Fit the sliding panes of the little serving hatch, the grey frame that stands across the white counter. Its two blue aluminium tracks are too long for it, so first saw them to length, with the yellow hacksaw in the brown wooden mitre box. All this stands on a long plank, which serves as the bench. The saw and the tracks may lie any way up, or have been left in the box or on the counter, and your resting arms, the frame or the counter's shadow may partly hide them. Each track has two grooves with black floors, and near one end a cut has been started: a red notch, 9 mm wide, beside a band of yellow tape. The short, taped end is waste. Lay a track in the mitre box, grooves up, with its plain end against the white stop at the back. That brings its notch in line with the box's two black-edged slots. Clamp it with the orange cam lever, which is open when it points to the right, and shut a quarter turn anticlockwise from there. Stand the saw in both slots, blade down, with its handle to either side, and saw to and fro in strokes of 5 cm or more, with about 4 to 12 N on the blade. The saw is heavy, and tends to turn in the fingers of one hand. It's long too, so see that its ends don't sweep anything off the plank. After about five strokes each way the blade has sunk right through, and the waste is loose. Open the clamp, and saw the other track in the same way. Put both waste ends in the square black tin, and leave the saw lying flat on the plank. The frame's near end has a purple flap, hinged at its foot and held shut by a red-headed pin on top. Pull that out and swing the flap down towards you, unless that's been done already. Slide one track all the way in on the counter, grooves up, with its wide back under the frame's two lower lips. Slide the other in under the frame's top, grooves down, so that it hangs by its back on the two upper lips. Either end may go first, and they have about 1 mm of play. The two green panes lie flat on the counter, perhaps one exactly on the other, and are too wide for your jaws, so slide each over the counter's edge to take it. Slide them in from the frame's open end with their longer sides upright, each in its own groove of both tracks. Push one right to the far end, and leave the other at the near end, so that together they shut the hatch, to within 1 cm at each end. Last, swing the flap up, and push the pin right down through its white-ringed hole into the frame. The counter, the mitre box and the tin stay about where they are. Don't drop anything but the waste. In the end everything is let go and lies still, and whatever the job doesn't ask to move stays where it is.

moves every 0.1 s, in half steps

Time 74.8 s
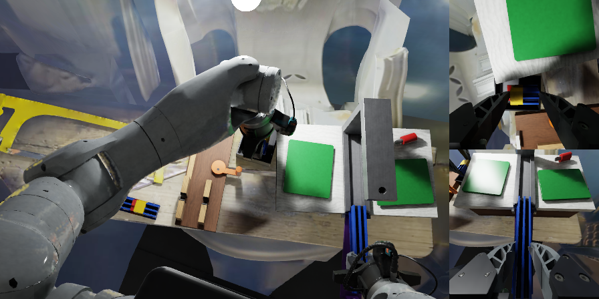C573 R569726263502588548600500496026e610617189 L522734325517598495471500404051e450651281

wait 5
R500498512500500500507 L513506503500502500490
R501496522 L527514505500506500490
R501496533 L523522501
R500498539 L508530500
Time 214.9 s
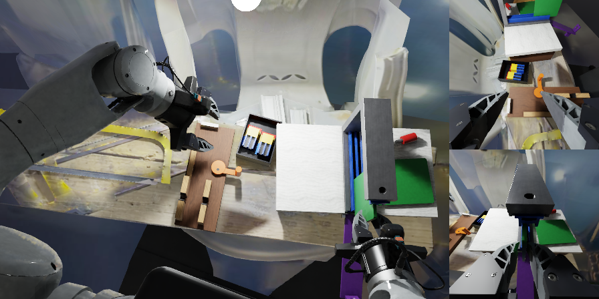C573 R569707281504562579600499496018e591627167 L497718324556582489481500402060e410639275

R500498480530500498500
R494510462531500500500
R494512462531500500500
R497514468531500500500
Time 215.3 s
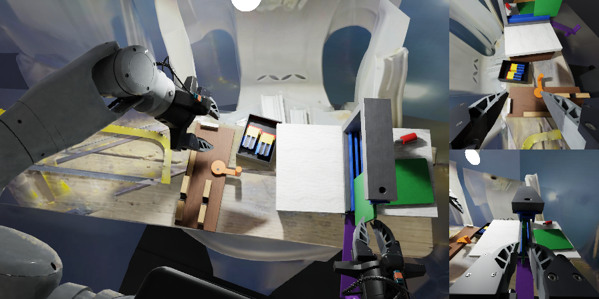C573 R568706277504539592600499496018e587627163 L497718324556582489481500402060e410639275

R498518470531500500500
R500532482531500500491
R501546494529500500491
R504550501528502498487
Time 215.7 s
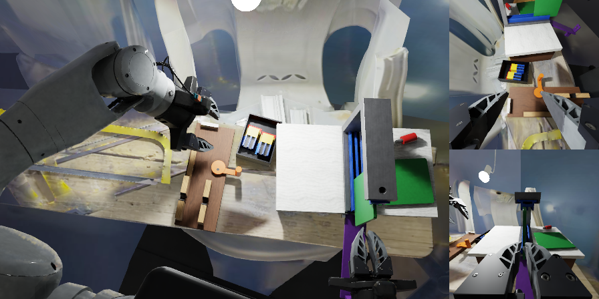C573 R568712274504517599600500496005e578636165 L497718324556582489481500402060e410639275

R505550503528502498491
R504532532516502499500
R504514558
R504496571
